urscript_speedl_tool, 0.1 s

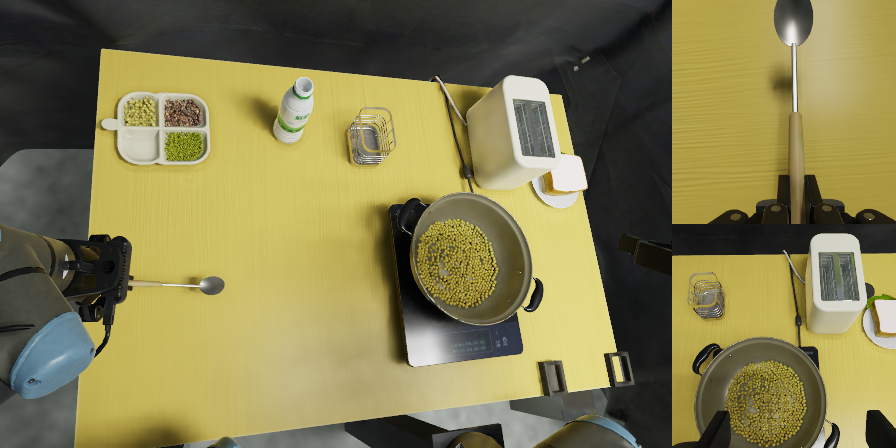R 555 435 129, -3 87 48, 100 0 7, 88. L -142 790 93, 35 94 2, 1 2 -100, 12. Camera 874, 26 93 26, 96 -27 0

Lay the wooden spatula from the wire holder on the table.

speedl(in_tool([0.000, 0.000, 0.000, 0.00, 0.00, 0.00]), a=5) # right
rq_move(0) # right
speedl(in_tool([-0.071, 0.010, 0.148, -0.02, 0.02, -0.07]), a=5) # left
rq_move(255) # left
